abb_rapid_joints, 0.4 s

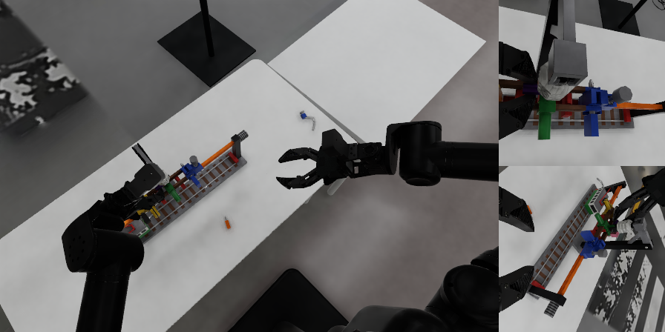R joints 116 -74 -92 -135 -75 14 7, 414 -277 268, 65 50 -57, 61 -80 -1, 45. L joints -67 20 -68 -72 5 36 -56, 632 4 215, 28 -47 -84, -95 2 -32, 13. Camera 242 6 1053, 28 -27 -92, -69 -72 0
T_ROB_R: MoveAbsJ [116.0,-74.4,-92.3,-134.6,-75.0,13.9,7.2], vmax, fine, tool0;
T_ROB_R: g_MoveTo 45.4;
T_ROB_L: MoveAbsJ [-66.7,20.4,-68.4,-71.8,4.6,36.0,-55.7], vmax, fine, tool0;
T_ROB_L: g_MoveTo 13.3;

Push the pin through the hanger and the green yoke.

T_ROB_R: g_MoveTo 45.6;
T_ROB_L: MoveAbsJ [-66.6,20.5,-68.4,-72.0,4.6,36.1,-55.6], vmax, fine, tool0;
T_ROB_L: g_MoveTo 28.7;
